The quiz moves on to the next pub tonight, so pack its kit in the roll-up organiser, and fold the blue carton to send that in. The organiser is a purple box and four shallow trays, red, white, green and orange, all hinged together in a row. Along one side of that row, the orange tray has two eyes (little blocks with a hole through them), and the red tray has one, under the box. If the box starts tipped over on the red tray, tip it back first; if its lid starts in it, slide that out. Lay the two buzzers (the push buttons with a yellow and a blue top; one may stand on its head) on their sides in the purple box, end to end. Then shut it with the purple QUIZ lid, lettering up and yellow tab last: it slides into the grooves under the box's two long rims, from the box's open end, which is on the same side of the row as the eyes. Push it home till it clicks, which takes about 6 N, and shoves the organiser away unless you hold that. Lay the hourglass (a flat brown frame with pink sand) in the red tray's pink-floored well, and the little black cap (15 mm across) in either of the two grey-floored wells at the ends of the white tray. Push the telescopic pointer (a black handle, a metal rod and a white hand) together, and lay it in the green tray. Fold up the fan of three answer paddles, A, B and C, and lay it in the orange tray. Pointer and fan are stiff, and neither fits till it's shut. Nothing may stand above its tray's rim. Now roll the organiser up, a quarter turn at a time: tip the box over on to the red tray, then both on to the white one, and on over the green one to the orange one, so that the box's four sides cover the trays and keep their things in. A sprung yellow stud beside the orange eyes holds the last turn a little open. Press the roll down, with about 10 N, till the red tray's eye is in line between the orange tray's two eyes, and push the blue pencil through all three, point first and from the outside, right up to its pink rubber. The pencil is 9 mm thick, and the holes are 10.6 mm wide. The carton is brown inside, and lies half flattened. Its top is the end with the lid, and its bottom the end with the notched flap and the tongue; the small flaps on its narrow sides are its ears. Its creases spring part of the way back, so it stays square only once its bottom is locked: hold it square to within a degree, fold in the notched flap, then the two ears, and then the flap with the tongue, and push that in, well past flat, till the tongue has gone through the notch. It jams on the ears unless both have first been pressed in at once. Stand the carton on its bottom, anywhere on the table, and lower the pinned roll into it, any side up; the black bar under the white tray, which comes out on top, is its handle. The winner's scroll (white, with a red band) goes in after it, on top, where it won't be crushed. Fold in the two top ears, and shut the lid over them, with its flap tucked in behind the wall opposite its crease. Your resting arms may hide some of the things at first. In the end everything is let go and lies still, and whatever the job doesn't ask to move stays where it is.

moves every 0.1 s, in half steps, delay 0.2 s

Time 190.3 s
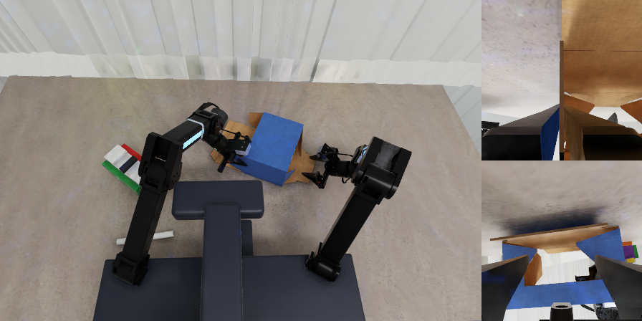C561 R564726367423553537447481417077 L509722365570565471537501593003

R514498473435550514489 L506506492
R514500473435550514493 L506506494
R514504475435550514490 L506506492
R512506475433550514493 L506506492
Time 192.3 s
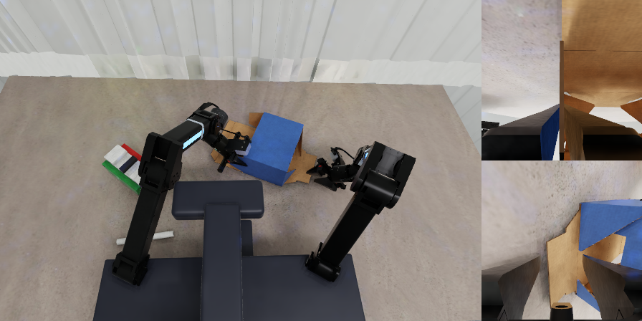C561 R567728358434571526435429527051 L509722365570565471537501593003

L506506494
R496514502 L506506492500502498499
R494530504 L506506492
R485530509 L506506492
R479522513 L506506492
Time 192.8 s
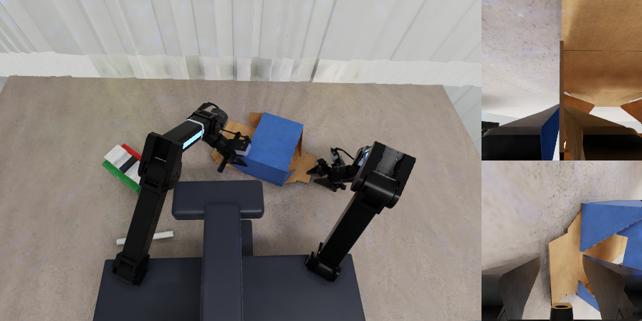C561 R566729357434571526435429527051 L509722365570565471537501593003

R473508516502502502500 L506506492
R471500516502502504500 L506506492
R479490515505502512482 L506506494
R487484509507502516482 L506506492
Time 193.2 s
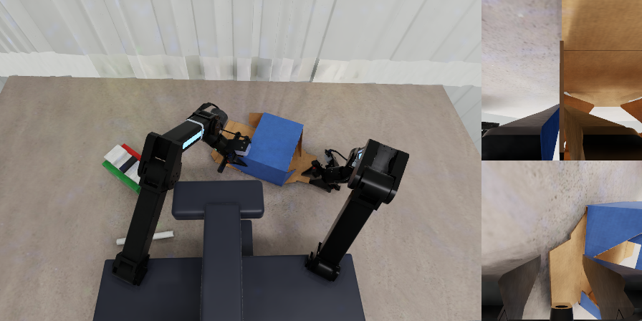C561 R562733359434571525434429526051 L509722365570565472537500593003

R494482508509502523475 L506506492
R490478507511500525484 L506506494
R487480509511500525480 L506506492
R485482509511500523487 L506506492
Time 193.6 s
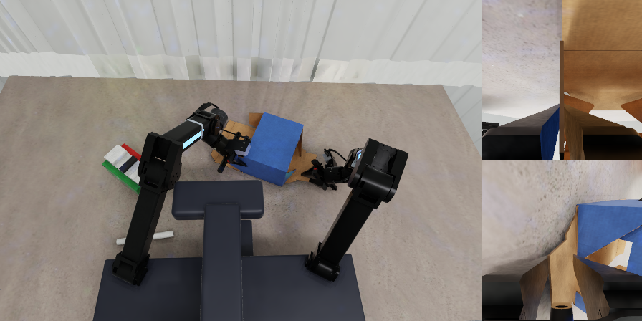C561 R561732360429565527441424526024 L509722365570565472537500593003

R490486507509500517487 L506506494
R494488506505500510494 L506506492
R496492504 L506506492
L506506492
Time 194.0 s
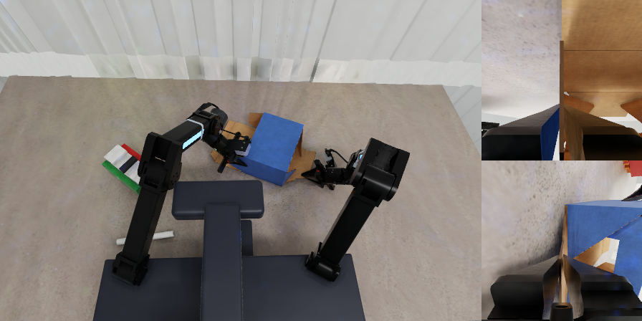C561 R559729361422555530449416521003 L509722365570565472537500593003

L506506492
L506506494
R496496504495502488498 L506506494
R492490506489502475498 L506506492
R490486505486502467498 L506506492
